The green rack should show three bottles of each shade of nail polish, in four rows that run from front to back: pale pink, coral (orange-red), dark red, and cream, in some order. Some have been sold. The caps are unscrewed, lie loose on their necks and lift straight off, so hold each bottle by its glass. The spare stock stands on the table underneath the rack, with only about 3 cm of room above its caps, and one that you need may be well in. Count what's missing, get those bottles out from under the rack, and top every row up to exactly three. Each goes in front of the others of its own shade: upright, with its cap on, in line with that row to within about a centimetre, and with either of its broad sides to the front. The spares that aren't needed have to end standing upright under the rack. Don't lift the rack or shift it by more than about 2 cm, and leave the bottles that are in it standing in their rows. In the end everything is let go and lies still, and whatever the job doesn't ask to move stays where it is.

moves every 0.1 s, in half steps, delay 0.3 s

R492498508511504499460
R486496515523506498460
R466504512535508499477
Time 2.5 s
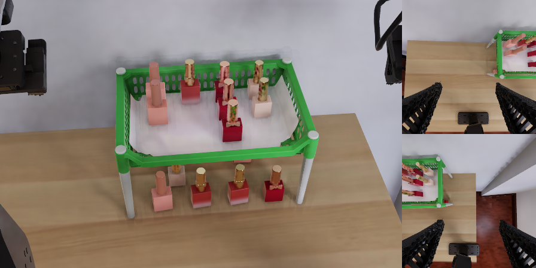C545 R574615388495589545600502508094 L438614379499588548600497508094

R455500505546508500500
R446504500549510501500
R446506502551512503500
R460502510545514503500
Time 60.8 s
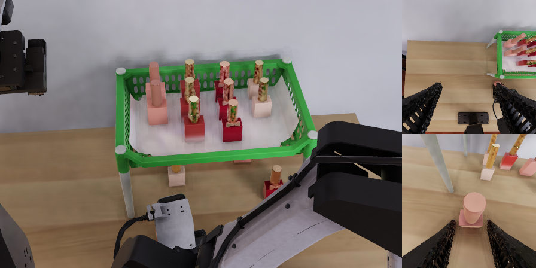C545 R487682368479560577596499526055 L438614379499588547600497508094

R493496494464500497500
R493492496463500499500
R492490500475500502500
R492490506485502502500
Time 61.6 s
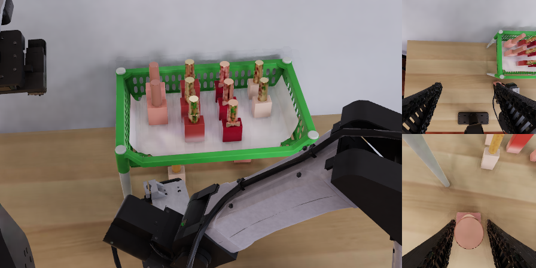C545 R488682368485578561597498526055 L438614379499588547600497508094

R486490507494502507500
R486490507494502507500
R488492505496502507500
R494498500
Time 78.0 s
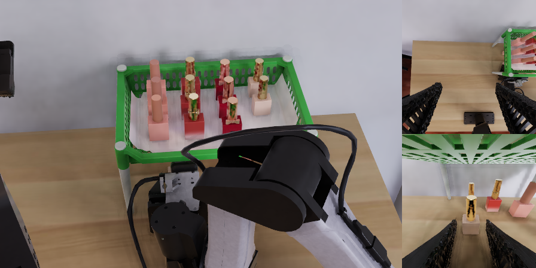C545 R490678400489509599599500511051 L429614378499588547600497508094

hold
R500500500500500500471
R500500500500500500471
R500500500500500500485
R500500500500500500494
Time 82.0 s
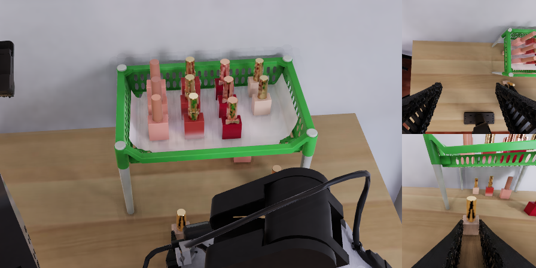C545 R493677369477508597597502523029 L429614378499588547600497508094

R502504501
R502504501
hold
hold
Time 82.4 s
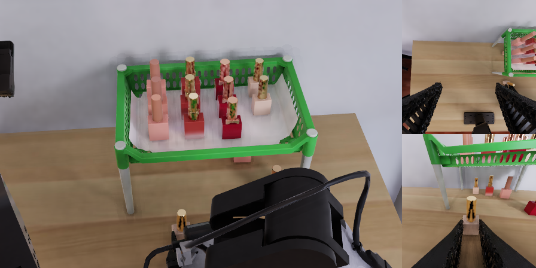C545 R493677369476508597597503523029 L429614378499588547600497508094

hold
hold
hold
R500498500502500501524
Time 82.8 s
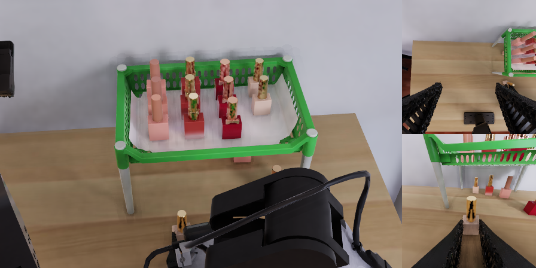C545 R493678369477509597597501523029 L429614378499588547600497508094

R500498500502500501524
R500498500502500501515
hold
R498496499
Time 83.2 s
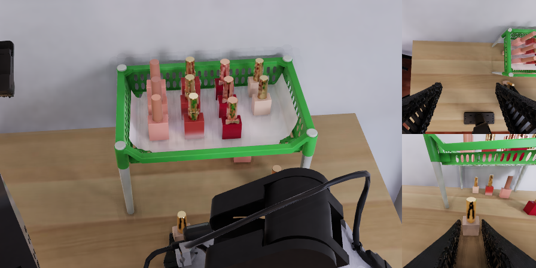C545 R493678369477509597597501523051 L429614378499588547600497508094

hold
R493510502487498493500
R486522507476494488500
R486518507470494488500
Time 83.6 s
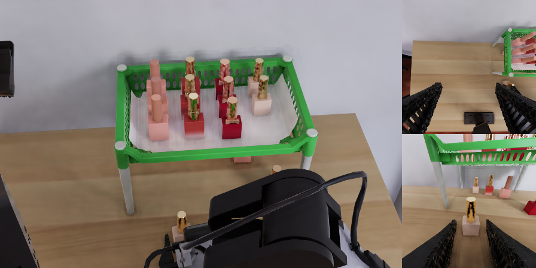C545 R493678369477508597597501523052 L429614378499588547600497508094

R486514505467494491500
R497514505465498491500
R503514505463500490500
R508514502459502489500
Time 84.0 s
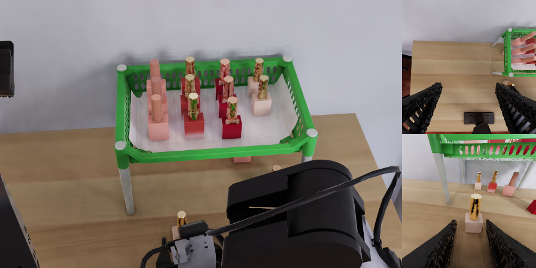C545 R491680369474519595596498527052 L429614378499588547600497508094

R510514501457504489500
R513514499452504487500
R515512498448504486500
R518508496445504488500
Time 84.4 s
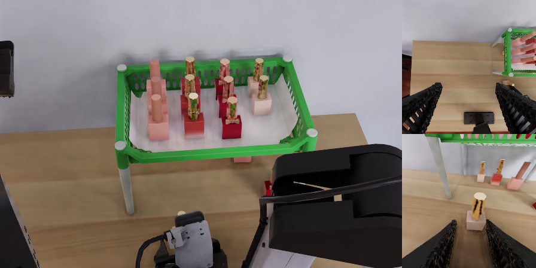C545 R491681369474533591596499528052 L429614378499588547600497508094

R516504494445504488500
R517504492445504488500
R517502490445504488500
R515496491449504489500
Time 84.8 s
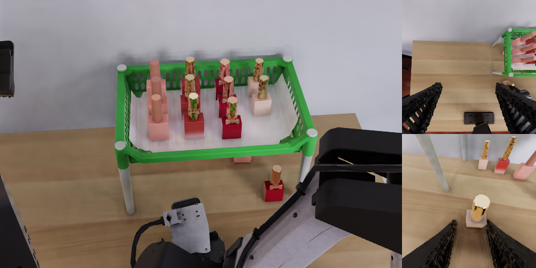C545 R492683369476554581596500528052 L429614378499588547600497508094

R512486495451504491500
R508480500466506495500
R507478504482508499500
R509478506494508500500
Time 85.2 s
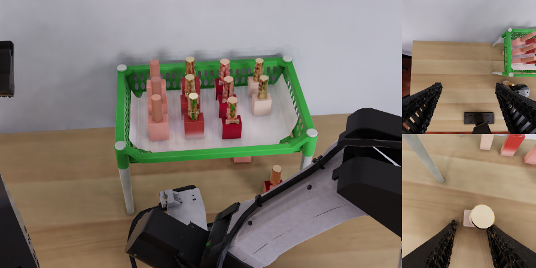C545 R492685369481573565596500528052 L429614378499588547600497508094

R505476512498508501500
R503474513499508502500
R501472513499508504500
R501474511499508504500
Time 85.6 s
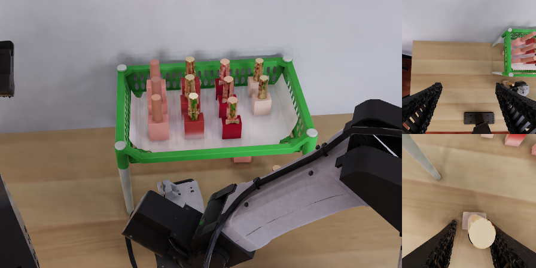C545 R493685369483579559596500527052 L429614378499588547600497508094

R503476511499508502500
R503476511499508502500
R503476511499508504500
R504478509501508504500
R505484505
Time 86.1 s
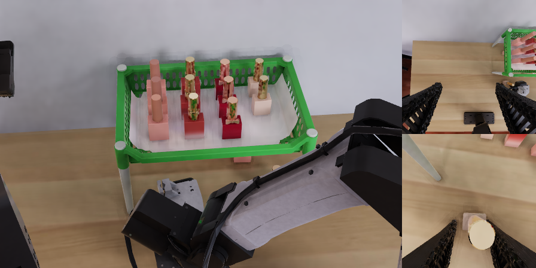C545 R492684369483579559596500527052 L429614378499588547600497508094

R501486502
R499488502
R499492502
hold
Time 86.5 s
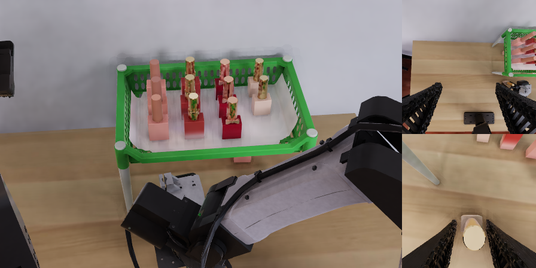C545 R493683370485580559597501524052 L429614378499588547600497508094

hold
hold
hold
R499500502501500498471
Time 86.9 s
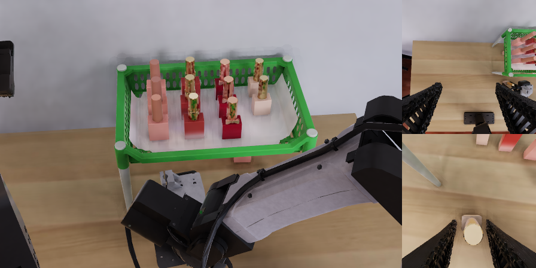C545 R493682370484579559597502523052 L429614378499588547600497508094

R499500502501500498471
R499500502501500498484
R499502502501500498494
R499502502501500498494
R499502502500500500494
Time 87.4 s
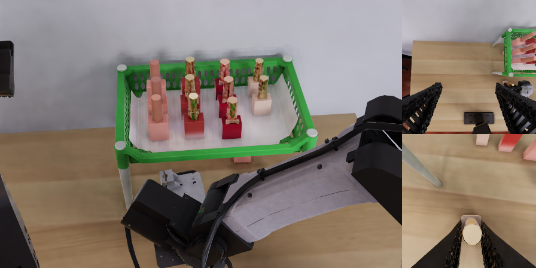C545 R493682370484579559597502523029 L429614378499588547600497508094

R499502502500500500504
hold
R500500500
R500498500
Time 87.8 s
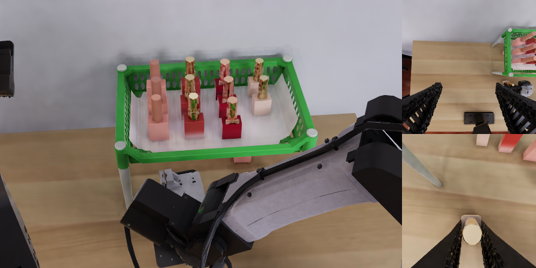C545 R493681370484579559597502523029 L429614378499588547600497508094

R500488500
R500478500
R502452499501498498500
R504426499
R533400498499498496500
R563388498497500489500
R594396498496502484500
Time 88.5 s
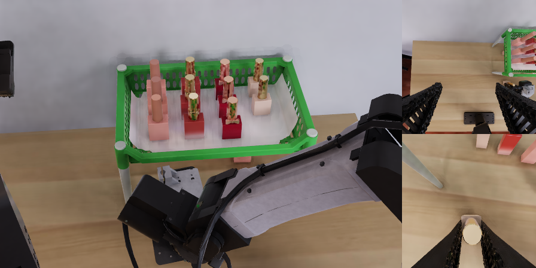C545 R492677370485580559597501523029 L429614378499588547600497508094

R606408497493504480500
R606420497492504481500
R599424499492504483500
R584424510492500490500
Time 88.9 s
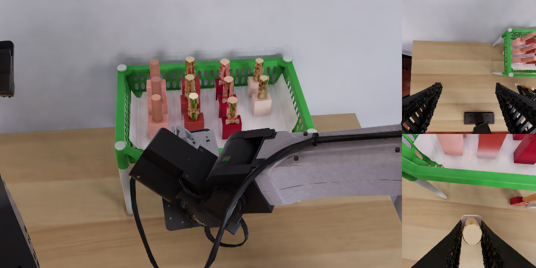C545 R499659372486579560598503520029 L429614378499588547600497508094

R573422519493496494500
R548440539496492499500
R526460550497488503500
R505476559497484505500
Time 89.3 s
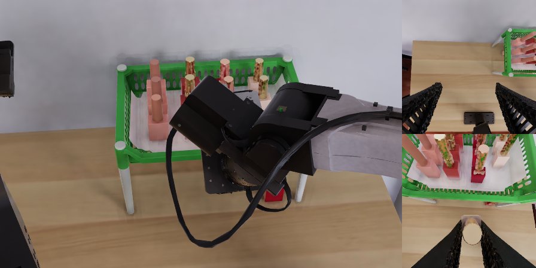C545 R514645376493579561599499513029 L429614378499588547600497508094

R494484569498484506500
R485486581502484509500
R479494588506484510500
R482514582504486509500
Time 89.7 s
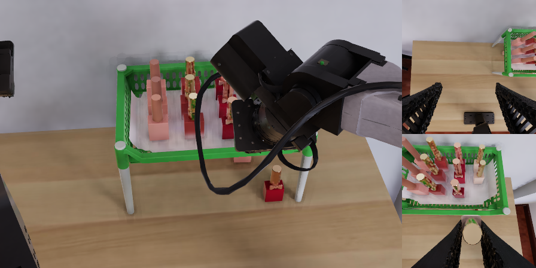C545 R523637386495579561600499510029 L429614378499588547600497508094

R483528578504488509500
R479530565504488509500
R477540548504492509500
R473548530505492512500
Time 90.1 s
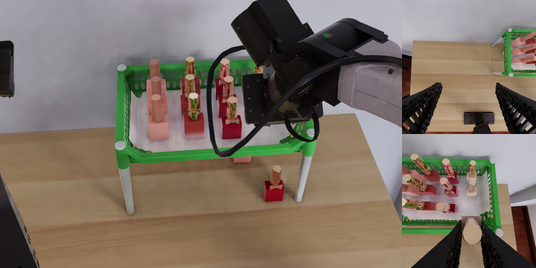C545 R527638398496579561600498509029 L429614378499588547600497508094

R476552521503494511500
R478552513500494508500
R476542512500494508500
R477540508500492508500
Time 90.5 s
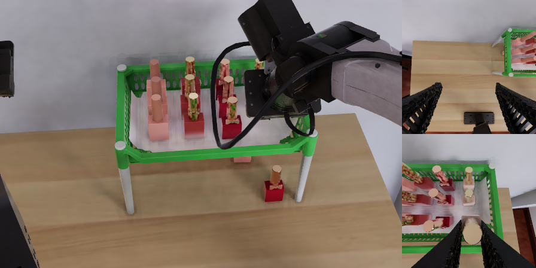C545 R528642404496578562600499508029 L429614378499588547600497508094

R478542505500492508500
R481540503498494508500
R480534505498494508500
R481528501498494508500
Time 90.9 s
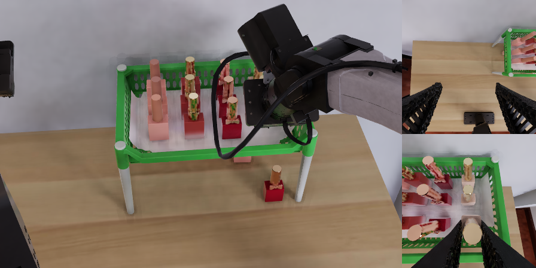C545 R528646404496578562600499508029 L429614378499588547600497508094

R485528494494494507500
R485528494494494507500
R485526494494494507500
R485526494494494507500
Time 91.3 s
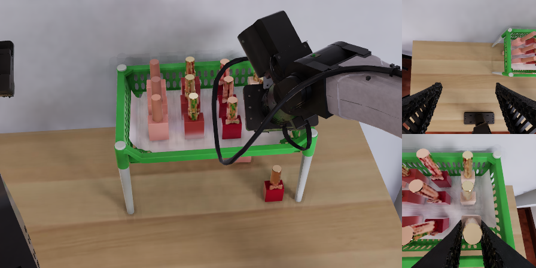C545 R528648404496578562600499508029 L429614378499588547600497508094

R485526496494494507500
R485526496494494507500
R485526496494494507500
R486520498497496505500
R489512501
R491504504
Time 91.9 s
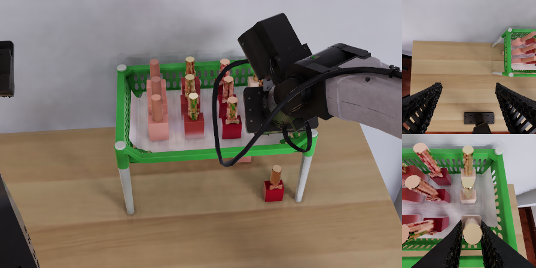C545 R528650403495580560600500509029 L429614378499588547600497508094

R493500502
R497498503
hold
hold
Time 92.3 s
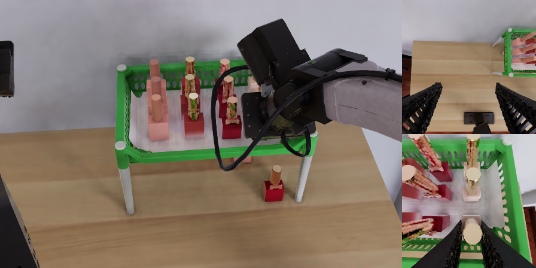C545 R526652403493580560600501510029 L429614378499588547600497508094

hold
R501500498500500500514
R501500498500500500514
R501500498500500500510
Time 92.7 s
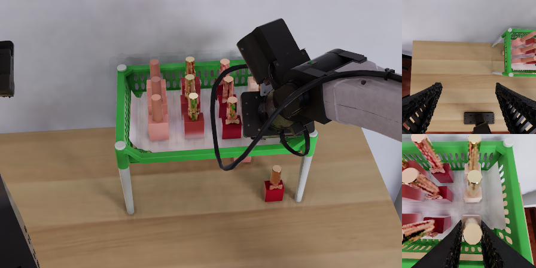C545 R526652404493580560600502510029 L429614378499588547600497508094

hold
hold
hold
hold
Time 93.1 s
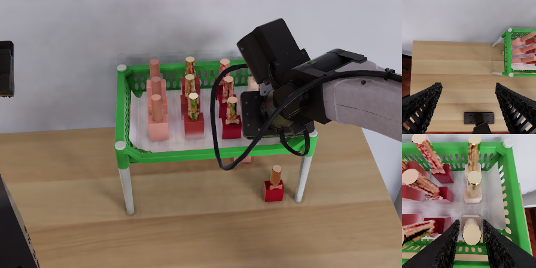C545 R526652404493580560600502510042 L429614378499588547600497508094

hold
R501498498
R501496496
R502488492
R503480490
R503460480501498498500
R506442470
R509410451505500497500
R512384437509504496500
R523372419514510493500
R535374408513518489500
R535396416511518490500
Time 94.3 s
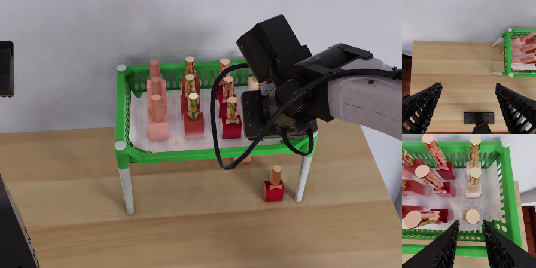C545 R526647399492580559599502511042 L429614378499588547600497508094

R531412430508516492500
R529434446506512493500
R522444456506508493500
R516460469503504495500
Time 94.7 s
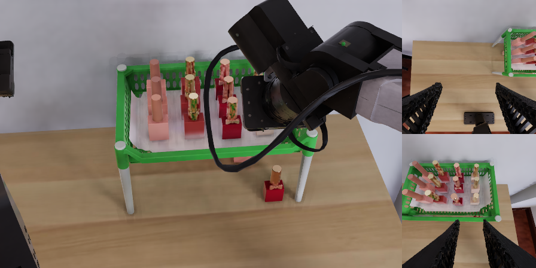C545 R524629387492575565600502509042 L429614378499588547600497508094

R513470481503502497500
R509478490503500497500
R504482493502498499500
R504480493
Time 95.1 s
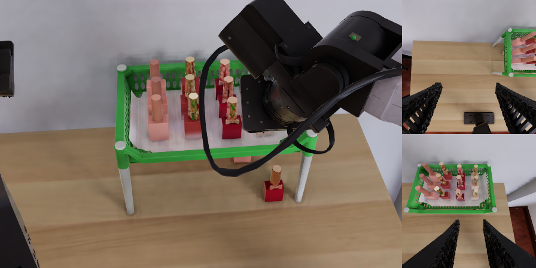C545 R524624382494575566600501508042 L429614378499588547600497508094

R506480493
R505480495
R505480495
R505480495
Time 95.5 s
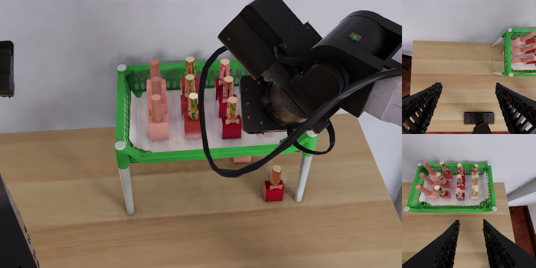C545 R524624381494575565600501508042 L429614378499588547600497508094

R505480495
R507484496
R507488496
R509494496
R507494498
R506494500
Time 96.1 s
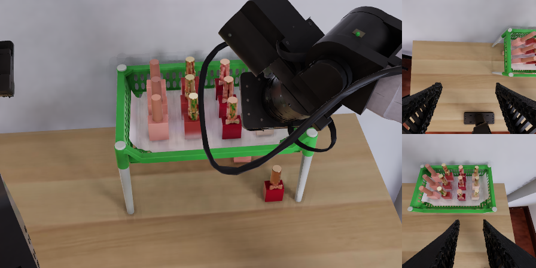C545 R523622381493575566600502509042 L429614378499588547600497508094

R504496501
R502496501
hold
hold
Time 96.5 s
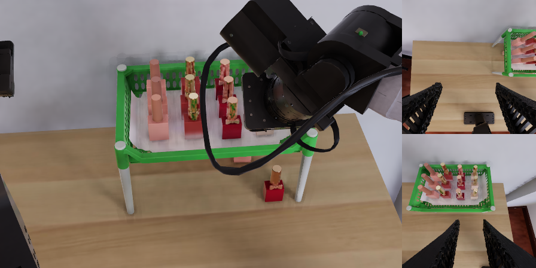C545 R524622381494575566600501509042 L429614378499588547600497508094

hold
hold
hold
hold
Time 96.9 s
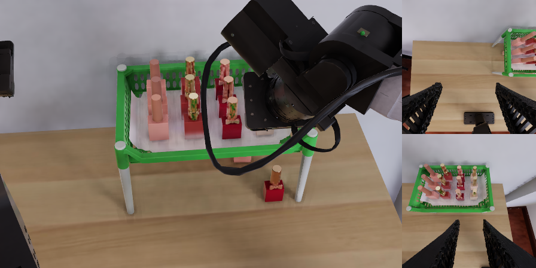C545 R524622381494575566600500509042 L429614378499588547600497508094

hold
hold
hold
hold
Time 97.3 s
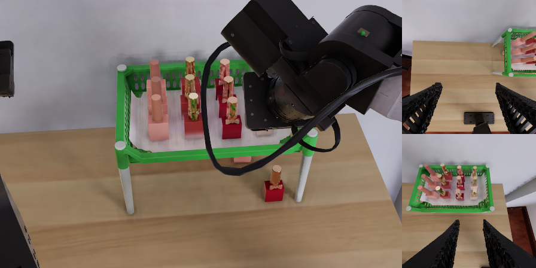C545 R524622381494575566600500509042 L429614378499588547600497508094

hold
hold
hold
hold
